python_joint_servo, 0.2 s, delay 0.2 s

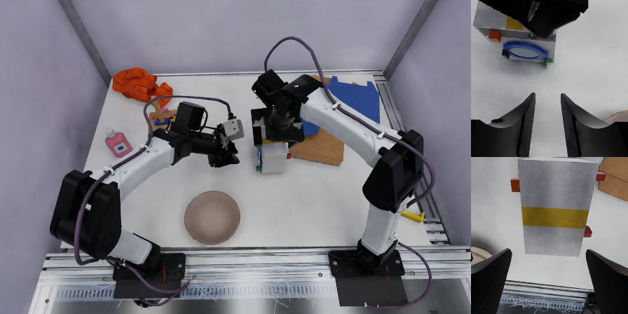R joints 39 109 103 -69 8 33, 309 -59 159, 29 6 -95, 10 -99 -4, 84. L joints -25 85 55 -18 45 38, 283 55 142, 13 -85 -51, -99 -16 0, 29. Camera -137 47 855, 50 1 -86, -1 -100 -2
right.servo_j([0.680, 1.901, 1.801, -1.213, 0.146, 0.571])
right.gripper.move(0.084)
left.servo_j([-0.438, 1.490, 0.962, -0.308, 0.790, 0.664])
left.gripper.move(0.029)

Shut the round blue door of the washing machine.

right.servo_j([0.683, 1.919, 1.828, -1.219, 0.207, 0.594])
left.servo_j([-0.440, 1.495, 0.967, -0.306, 0.792, 0.659])
left.gripper.move(0.030)
